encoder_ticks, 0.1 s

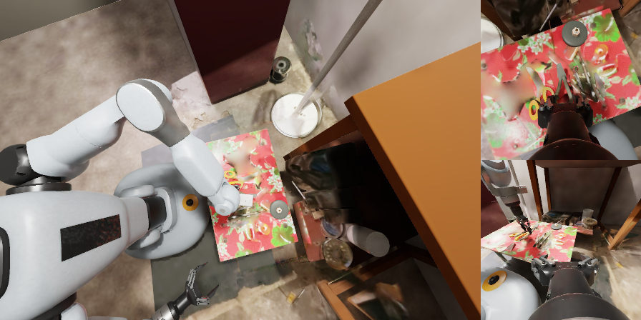R joints -120 74 70 137 20 -32 -36, 300 -317 135, 78 23 -59, 29 -96 0, 102. L joints 144 78 -84 -89 -163 29 -45, 473 -19 54, 9 -6 -99, -34 -94 3, 62. Camera 504 40 888, 4 14 -99, 97 -23 0
683,2892,2848,3605,2272,1678,1640,102,3682,2934,1096,1040,192,2377,1535,62

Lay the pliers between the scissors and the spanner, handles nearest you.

683,2892,2848,3605,2272,1678,1640,102,3688,2929,1085,1041,197,2373,1529,21
